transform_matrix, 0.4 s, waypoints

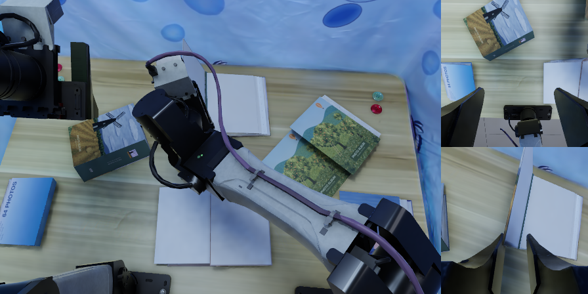R 360 109 152, 86 20 -48, 30 -94 16, 26. L 269 275 302, 47 1 -88, 0 -100 -1, 86. Camera 56 0 719, 36 6 -93, 8 -100 -4
right matrix: 0.414 0.305 0.858 0.360 0.283 -0.939 0.197 0.109 0.865 0.161 -0.475 0.152; gripper: 0.026
left matrix: 0.882 0.004 0.471 0.269 0.000 -1.000 0.008 0.275 0.471 -0.007 -0.882 0.302; gripper: 0.086

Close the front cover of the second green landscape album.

right matrix: 0.430 0.312 0.847 0.376 0.317 -0.931 0.182 0.101 0.846 0.190 -0.499 0.148; gripper: 0.015
left gripper: 0.087
